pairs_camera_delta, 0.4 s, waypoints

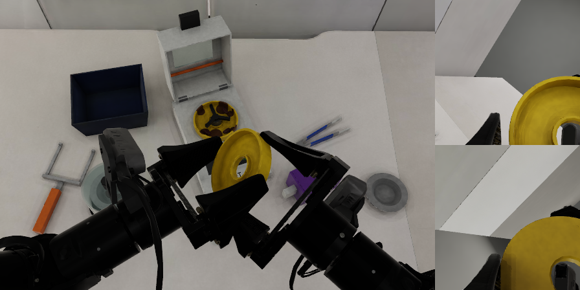R 35 29 449, -72 -63 29, -53 77 35, 85. L 15 21 437, 85 -49 19, 40 36 -84, 99. Camera 713, 0 -49 -87

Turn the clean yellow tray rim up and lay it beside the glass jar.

R: position x=+0 y=+0 z=+0 rotation rx=+0.0 ry=+0.1 rz=+0.0 grip=-6 | L: position x=+0 y=+0 z=+1 rotation rx=-0.3 ry=-0.2 rz=+0.0 grip=-5
